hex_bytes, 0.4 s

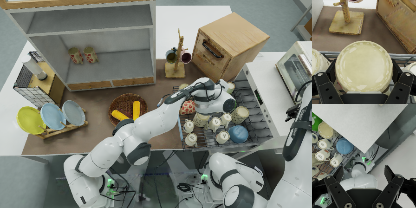R 591 659 254, 0 100 -1, 72 -1 -70, 88. L 295 882 626, -12 63 77, 99 1 15, 80. Camera 1090, 0 87 49, 100 0 0

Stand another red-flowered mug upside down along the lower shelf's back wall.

8008008008008008000008147FA7F18008008008D7
